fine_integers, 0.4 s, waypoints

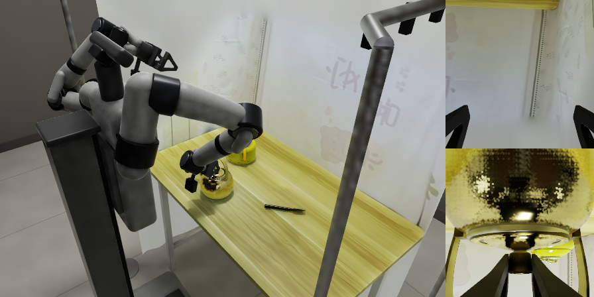R 333 49 113, 73 15 -67, -20 98 1, 18. L 280 258 467, 79 0 -61, -3 100 -3, 89. Camera -281 -845 945, 48 67 -56, 81 -59 0
33327,4905,11261,-2253,22978,1070,1809,28024,25819,46696,-522,22251,-217,8941

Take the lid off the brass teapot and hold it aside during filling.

33277,4784,11946,-2250,22983,1083,0,28024,25819,46696,-522,22251,-217,8941
